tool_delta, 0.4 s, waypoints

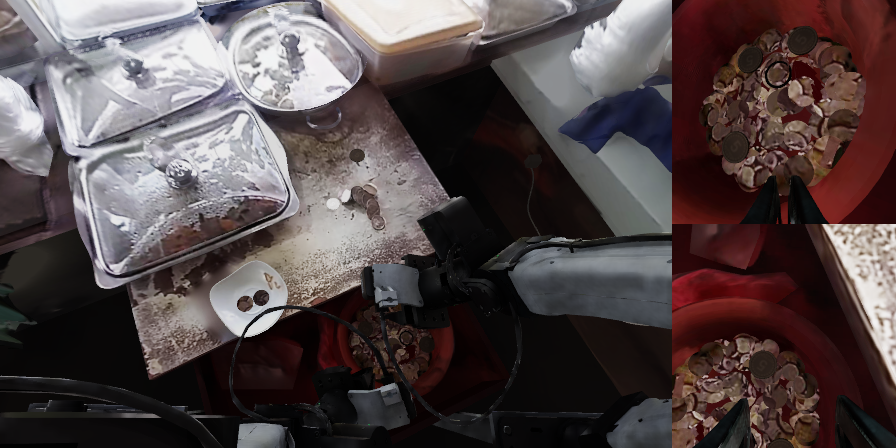R 78 586 135, -57 82 -2, -8 -4 100, 42. L 45 636 30, 49 71 51, 35 38 -86, 8. Camera 566, -1 91 42, 100 1 0

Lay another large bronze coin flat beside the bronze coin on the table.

R476477552509499496500 L473512505494491505499
